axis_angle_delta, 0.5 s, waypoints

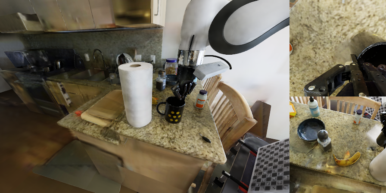R 466 201 121, -1 0 -100, 16 99 -1, 7. Camera 280 559 378, 67 -52 -53, -63 -78 -2

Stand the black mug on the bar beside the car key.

position: -7.4 -12.1 -0.5; rotation: 0.27 -0.69 0.67 0.8; gripper: 0.0
